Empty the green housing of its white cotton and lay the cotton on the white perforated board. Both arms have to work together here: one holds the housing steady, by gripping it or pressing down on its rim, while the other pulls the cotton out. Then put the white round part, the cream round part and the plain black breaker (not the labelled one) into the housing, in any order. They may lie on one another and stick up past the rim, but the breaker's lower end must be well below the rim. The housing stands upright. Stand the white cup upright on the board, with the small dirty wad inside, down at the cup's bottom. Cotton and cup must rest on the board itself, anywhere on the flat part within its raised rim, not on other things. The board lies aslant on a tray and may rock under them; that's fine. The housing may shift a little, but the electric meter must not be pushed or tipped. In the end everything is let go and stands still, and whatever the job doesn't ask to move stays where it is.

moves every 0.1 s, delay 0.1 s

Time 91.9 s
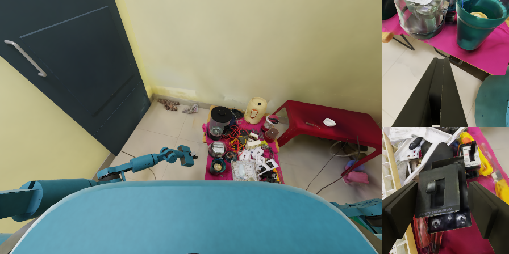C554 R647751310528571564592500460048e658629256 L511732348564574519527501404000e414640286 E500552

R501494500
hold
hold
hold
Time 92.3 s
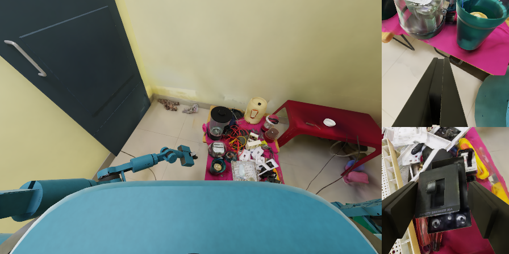C554 R647750310528571564592500460048e659628256 L511732348564574519527501404000e414640286 E500552

R497499504501503501500e498502501
R489495514503508504500e494504503
R478489524504515508500e490506506
R468485531505521512500e486508508
R458482534505526517500e482510510
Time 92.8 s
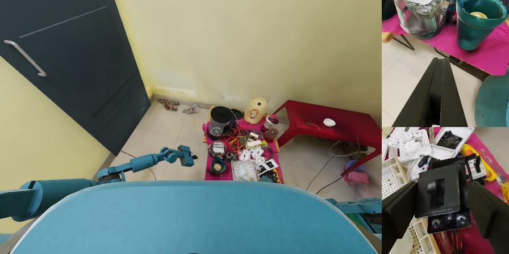C554 R640745319535571561580512441048e655630258 L511732348564574519527501404000e414640286 E500552

R451480532502529520500e480511511
R441478528500531524500e477512511
R434477521497530527500e476512511
R428475514494527527500e475512510
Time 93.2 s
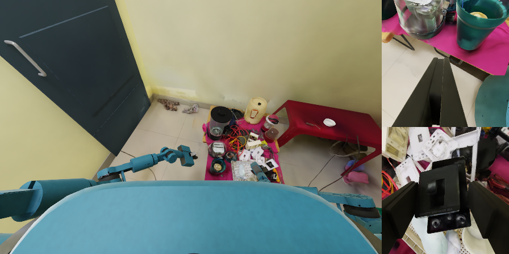C554 R617736331533583544537532413048e647635262 L511732348564574519527501404000e414640286 E500552

R423471511493524528500e474512509
R424469506492518528500e477510507
R430467502492514526500e480508505
R441469500492511522500e482507505
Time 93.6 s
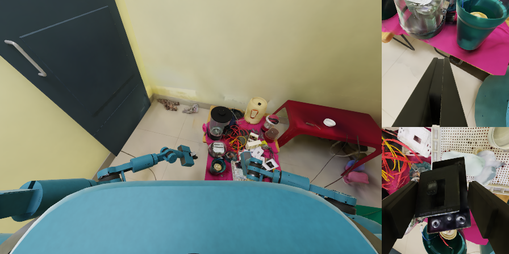C554 R585723333507596526496526404048e637639265 L511732348564574519527501404000e414640286 E500552

R454473501494507517500e485506504
R474484501497503509500e492503502
R490494500499501503500e497501501
R498499500
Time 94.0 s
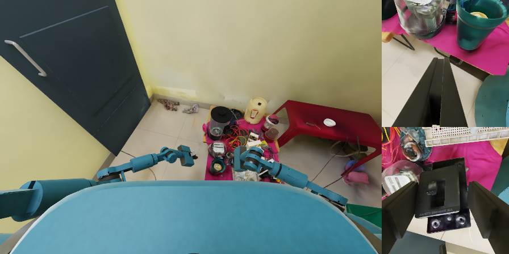C554 R573716333493598520486519403048e633640266 L511732348564574519527501404000e414640286 E500552

hold
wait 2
R494504501499501503500e498502499
R479513504496504511500e490505498
R464521508494507519500e482508498
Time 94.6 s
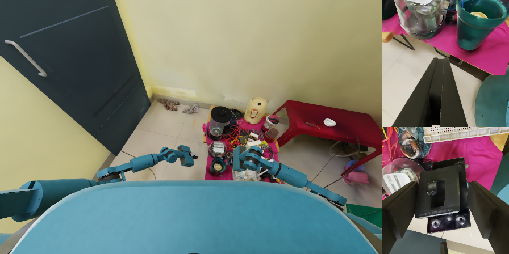C554 R569718334486597518482516403048e630641266 L511732348564574519527501404000e414640286 E500552

R459522512493510522500e478509498
R462517513494511520500e478509498
R476511509497508513500e485506498
R490504503499503506500e494503498
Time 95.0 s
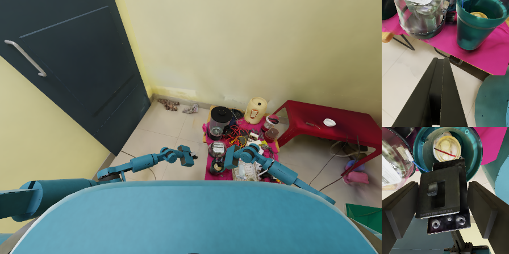C554 R553725339462591515466501406048e624644266 L511732348564574519527501404000e414640286 E500552

hold
hold
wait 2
R500506499
R499513499
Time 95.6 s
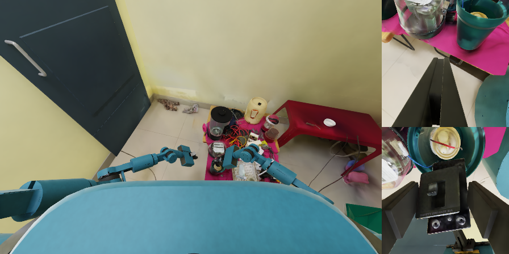C554 R553726339461591515466500406048e622645265 L511732348564574519527501404000e414640286 E500552

R499512498
R499511499
R499513500
R500512499
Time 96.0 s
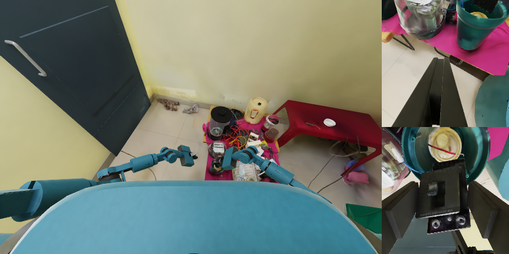C554 R553731339461591515466500406048e621645265 L511732348564574519527501404000e414640286 E500552

R500512499
R500513500
R500509500
R499506500
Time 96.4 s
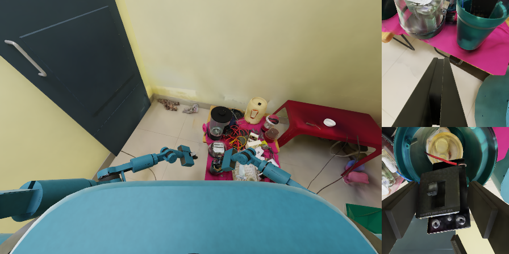C554 R553736339461591514466500406048e619646265 L511732348564574519527501404000e414640286 E500552

R499507499
R500507500
R500507500
R500504500500500500517
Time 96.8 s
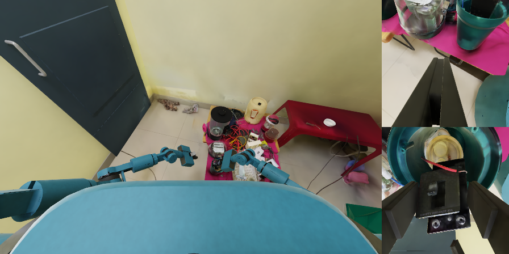C554 R553739338461591514466500406048e618646265 L511732348564574519527501404000e414640286 E500552

R500501500500500500517
R500501500500500500508
hold
hold
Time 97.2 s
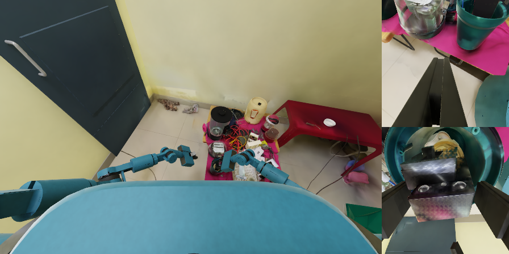C554 R553740338461591514466500406064e618646265 L511732348564574519527501404000e414640286 E500552

hold
R501494499
R503488499
R502489500
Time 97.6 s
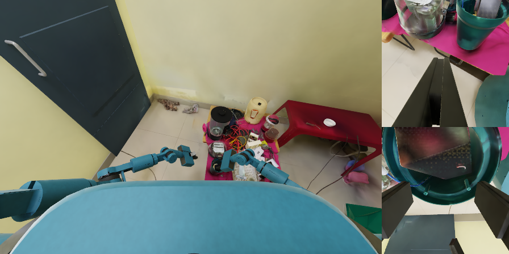C554 R552736339460590514466500406064e619646265 L511732348564574519527501404000e414640286 E500552

R503490499
R503488499
R503490499
R503490500500500500494
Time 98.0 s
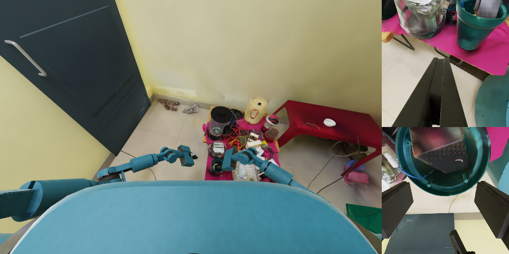C554 R553732338460590514466500406064e621645264 L511732348564574519527501404000e414640286 E500552

R503488500500500500494
R503490500500501500489
R502489500500501499489
R501487500500500500491
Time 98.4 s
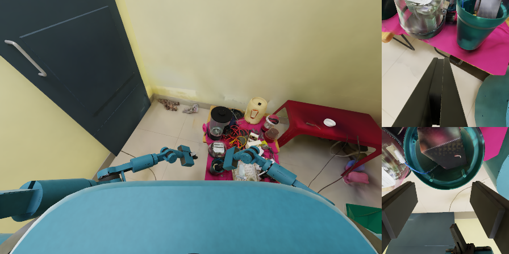C554 R554727338461591514465500406051e624645264 L511732348564574519527501404000e414640286 E500552

R501490500500500500494
R502496500
hold
hold
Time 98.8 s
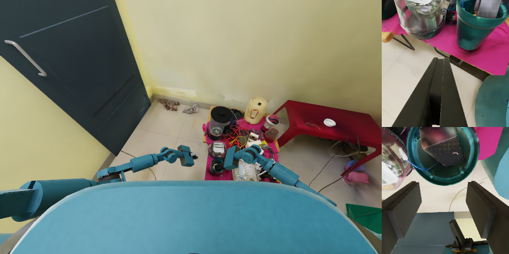C554 R555724337461591514465500406046e625645263 L511732348564574519527501404000e414640286 E500552

hold
R504502495500502500494 L502503496
R507503491499505500494 L503505492500500499500
R508503489499506499500 L503505491
R507503491499505499500 L503505493e507508485
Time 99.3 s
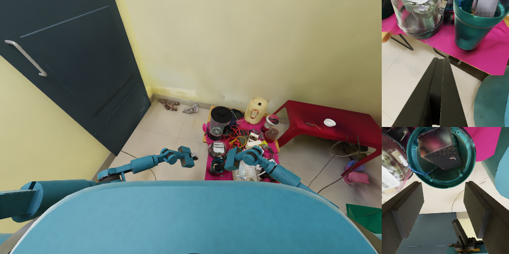C554 R557725335462591516460500409041e626646260 L512733345565574519527501404000e415641284 E500552

R506504491499505499500 L503505493500500499500e508508484
R508504491500506499500 L505505491500499497500
R508504489499505499500 L504505491
R507503491499504499500 L502504493
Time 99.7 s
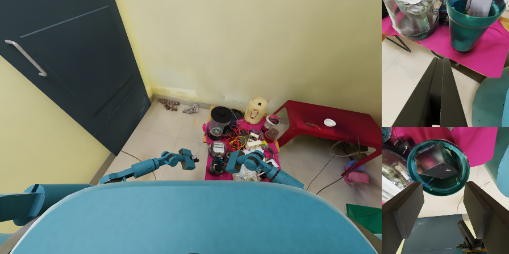C554 R560726331465592518452499412041e627647254 L514735342566572519527501404000e417644280 E500552

R507503491500505499500 L503505493500499499500
R508503490499506499500 L504506492
R508504489499506500500 L504506491500500499500
R507503492500504500500 L503504493
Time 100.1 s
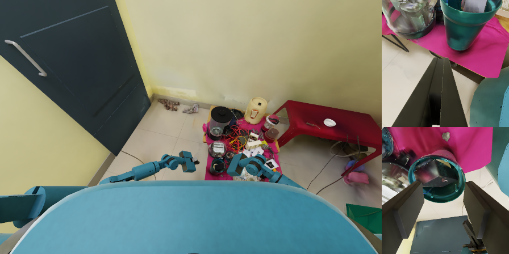C554 R564727327468593520445499416041e628648249 L515737339567571520528501404000e417645277 E500552

R507504490499505499500 L502504493500500499500
R508505490499507499500 L503505492
R507506490499507499500 L503506491501500499500
R506505491499505499500 L503505493
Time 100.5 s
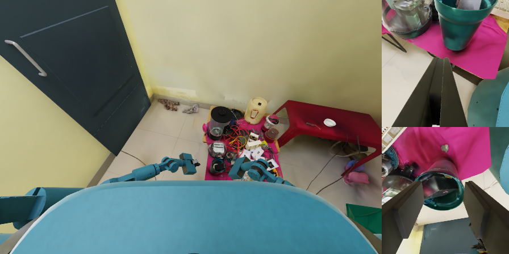C554 R568729324472593522437500422041e628648243 L516739336568570521528501404000e418646275 E500552

R504507493499505499500 L503505493500500499500
R505510493499506499500 L504505491
R505511493499507499500 L503506491500500499500e504504491
R504509495499505499500 L502504493
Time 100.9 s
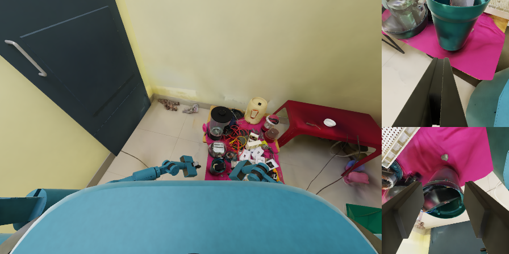C554 R570733321475594523430500428041e627649239 L517741333569569521527501404000e419647273 E500552

R500510497500502500500 L503504493500499499500
R500512499500502500500 L504505492500499498500
R500514499 L504506491
R499511500500501500500 L502505494
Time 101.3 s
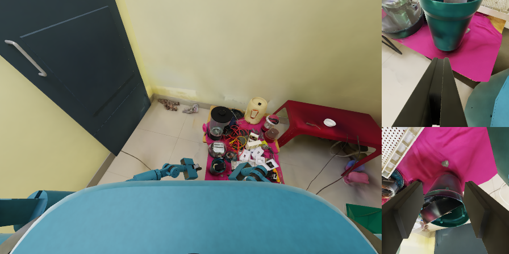C554 R571738320476594524428500430041e624650237 L519743330570568522529500404000e420647271 E500552

R499510501500502500500 L503504493501500499500
R497512503 L504505492
R497513503500501499500 L503506491500500499500
R498511502 L503504493
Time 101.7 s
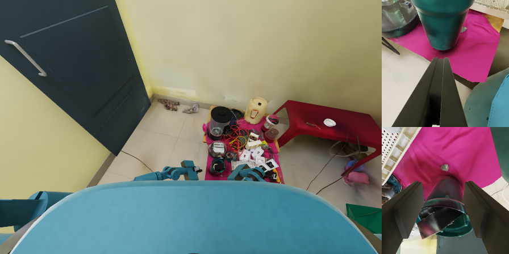C554 R570743320478594524427500432041e622651238 L520745327571566522529501404000e421648270 E500552

R497511503500501500500 L503504493500500499500
R497512504500502500500 L504505492
R497511503 L503505492500499498500
R497510502 L503504493
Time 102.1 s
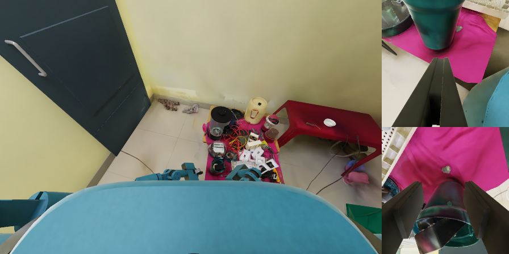C554 R569748322478594525425500434041e619651240 L522747323573565523529501404000e422647270 E500552

R497509502499501500500 L502504495
R498509503 L503503495
R498508503 L502503495500500499500
R498507502500501500500 L502503495
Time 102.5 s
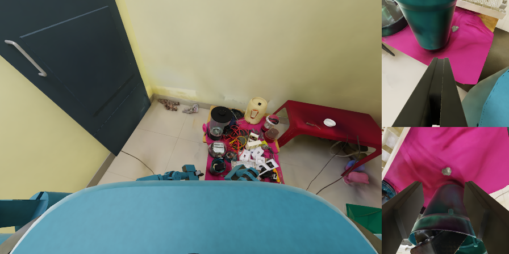C554 R568751323479595524425500434041e616652242 L523748321573564523529501404000e424647269 E500552

R498506502 L502503496
R498506502 L502503496
R499505502 L501502497500500499500
R499504501 L501501498
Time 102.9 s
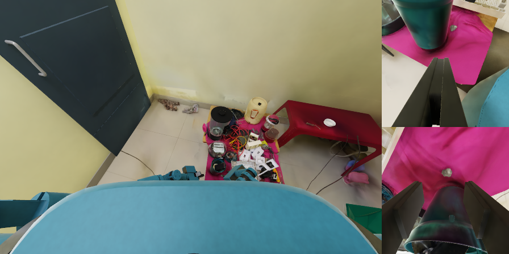C554 R568754323479595524424500435041e615652243 L523749320574564523529501404000e426647268 E500552

R498504501500501500500 L501502498
R499504501 L501502497
R499504501 L502501498500499499500
R499503501 L501501498
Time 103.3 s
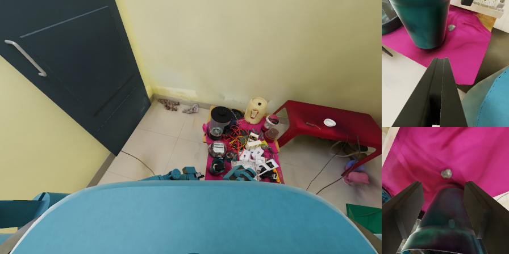C554 R568756324479595524423500436041e614652243 L523750319574563524529501404000e428647267 E500552

R499503501 L501502498
R499503501 L501502498
R499502501 Le500499504
R499502501500501500500 L501501498e499499504
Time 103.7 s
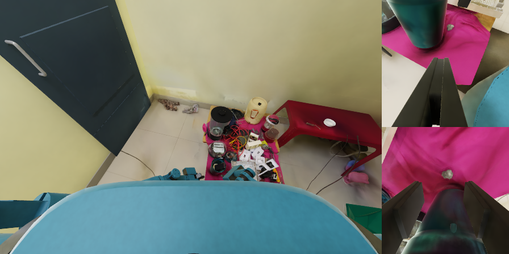C554 R567757324479595524423500436041e613652244 L525750316575563523530499405000e429647266 E500552

R499502501 L501501498
R499503500 L500501499
R499503500 L500501498
R499502500 L500501498
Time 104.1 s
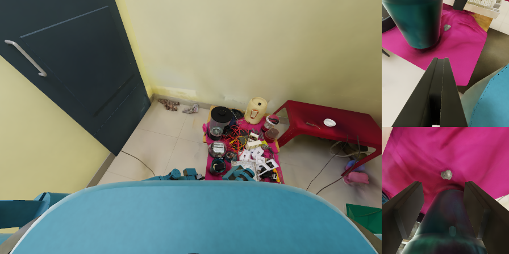C554 R567758324479595524423500436041e612652245 L525751316574563523530500405000e429647266 E500552

R499502501 L501501499501500499500
R499502501 L501501499e506497502
R499502501 L501501499
R500502501 L500502499
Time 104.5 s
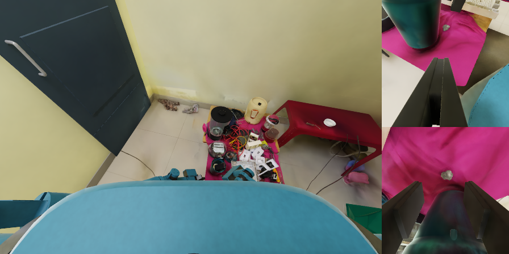C554 R567759325480595525423500436041e611652245 L525751315575562524530500405000e430646266 E500552

hold
hold
hold
hold
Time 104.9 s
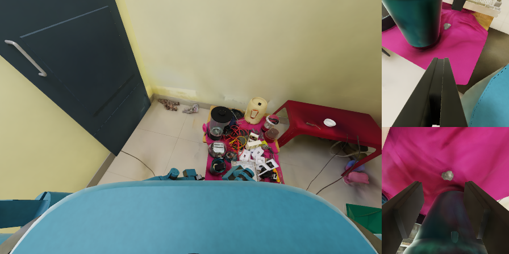C554 R567759325480595525423500436041e611652246 L524752315575562524530500405000e431646267 E500552

R497504501
R496506502
R495506502
R496506501
R496505501
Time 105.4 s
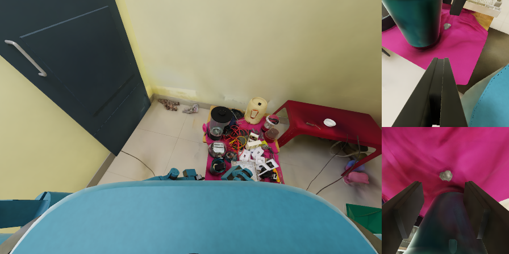C554 R565761325479595525423500436041e609652247 L524752315575562524530500405000e431646267 E500552

R497504501
R498505501
R498504501
R498503501
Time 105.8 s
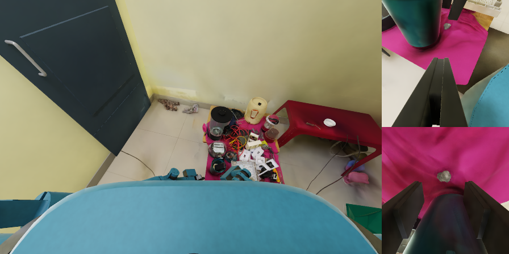C554 R564763326480595525423500436041e607652248 L524752315575562524530500405000e431646267 E500552

R498503501
R498503501
R499503501
R499502501
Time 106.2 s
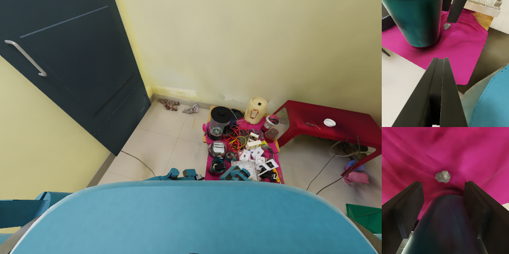C554 R564764326479595525423500436041e606652249 L524752315575562524530500405000e431646267 E500552

R499502501
R499502501
R500502501
R500502501
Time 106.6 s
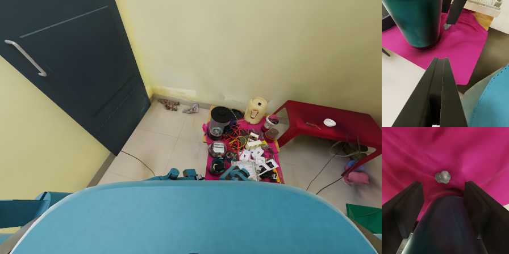C554 R563765327479595525423500436041e605652250 L524752315575562524530500405000e431646267 E500552

R499503500
R499503500
R499502501
R499502501
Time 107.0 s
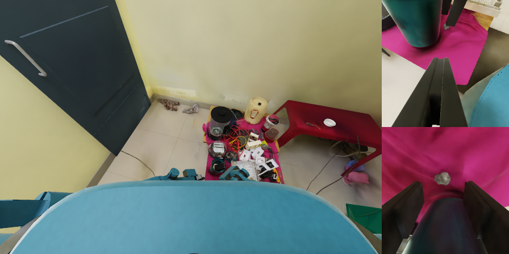C554 R563766327480595525423500436041e604652251 L524752315575562524530500405000e431646267 E500552

R500502501
R500502500
R500502500
hold
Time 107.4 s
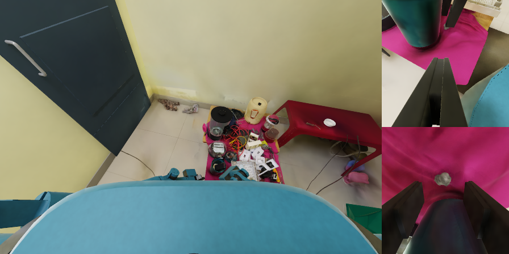C554 R563767327479595525423500436041e604652251 L524752315575562524530500405000e431646267 E500552

hold
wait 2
R499504501500501500495
R499507500500501500495
R499507501500500500495
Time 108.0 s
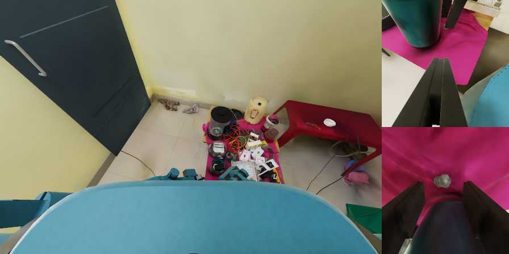C554 R563769327480595525422500437037e602652252 L524752315575562524530500405000e431646267 E500552

R499507502500500499495
R499505501500500500495
R498503501500500500495
R500503501
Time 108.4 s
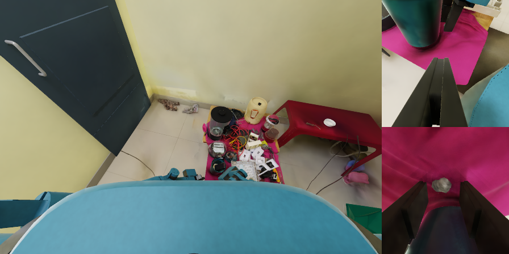C554 R563771327480595525422500437031e600651254 L524752315575562524530500405000e431646267 E500552

R499503501
R499502500500500500495
R499500500500500500495
R500500500500500500495
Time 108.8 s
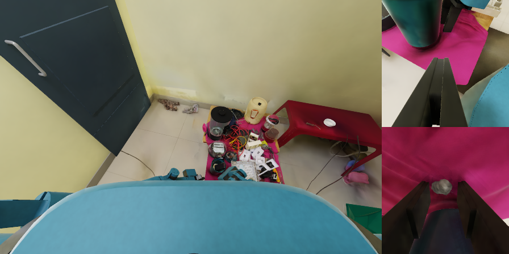C554 R562772328480595525422500437026e599651254 L524752315575562524530500405000e431646267 E500552

R500500500500500500495
R501500500500500500495
R500500500500500500495
R500500500500500500495
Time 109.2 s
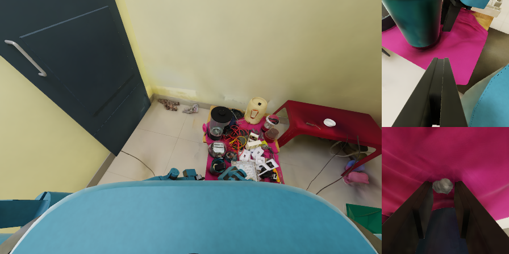C554 R562771328480595525422500437020e599651254 L524752315575562524530500405000e431646267 E500552

R500500500500500500495
R500501500500500500495
R500500500500500500495
R501500500500500500495
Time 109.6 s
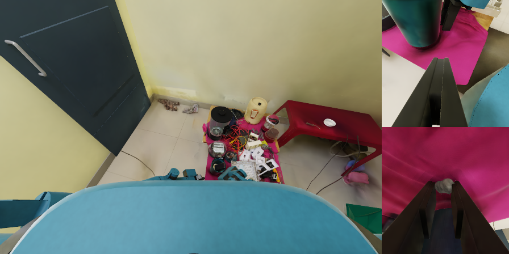C554 R562771328480595525422500437014e599651254 L524752315575562524530500405000e431646267 E500552

hold
hold
hold
R502495498500500500509
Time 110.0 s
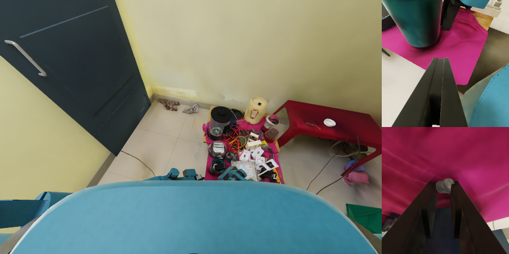C554 R562771328480595525422500437014e600651254 L524752315575562524530500405000e431646267 E500552

R504490495
R504490495
R504490495
R503488496
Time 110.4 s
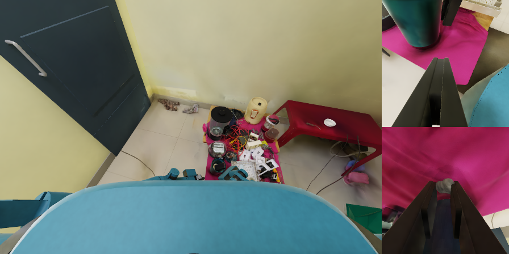C554 R562766327480595525423500437014e604652250 L524752315575562524530500405000e431646267 E500552

R503489496
R503489497
R504488497
R503489497
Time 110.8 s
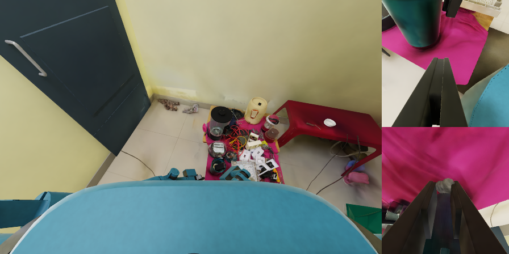C554 R564761325480595525423500437014e608652246 L524752315575562524530500405000e431646267 E500552

R503489496
R503488497
R503489497
R503490497
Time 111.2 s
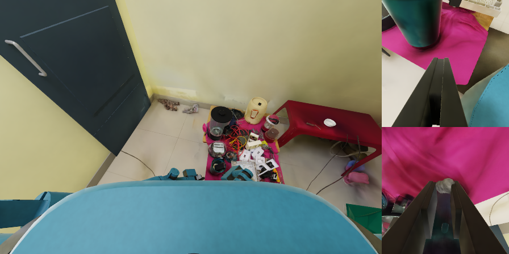C554 R565756324480595525423500437014e611652243 L524752315575562524530500405000e431646267 E500552

R503488496
R503489496
R503489496
R503488497
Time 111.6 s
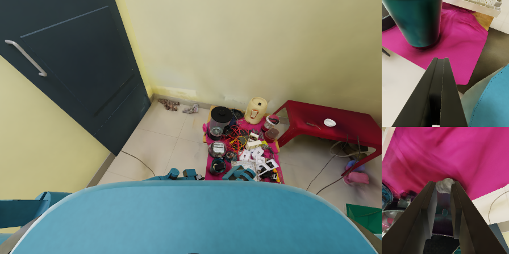C554 R566751322480595525423500437014e614652240 L524752315575562524530500405000e431646267 E500552

R503489497
R503489497
R503488496
R503489497
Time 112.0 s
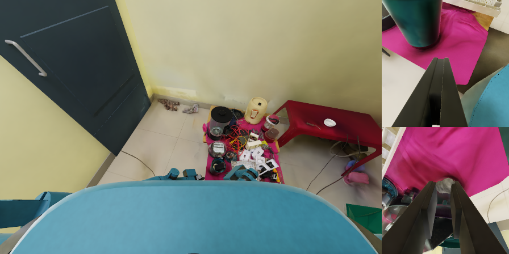C554 R567746321480595525423500437014e617652238 L524752315575562524530500405000e431646267 E500552

R503489497
R503488497
R503489497
R502495498
